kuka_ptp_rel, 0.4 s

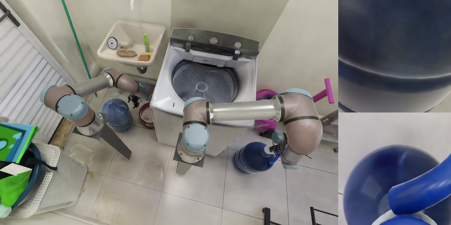R joints 10 -17 82 -155 -91 -99, 248 -937 568, 0 0 -100, -34 94 0, 67. L joints 75 31 36 -124 -73 10, 497 390 213, -43 42 -80, 53 84 16, 87. Camera -240 -242 1788, 43 11 -89, 26 -97 0

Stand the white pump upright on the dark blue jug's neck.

R: PTP_REL {A1 -0.04, A2 -0.09, A3 0.07, A4 0.05, A5 -0.01, A6 -0.01}
R: GRIP(87.6)
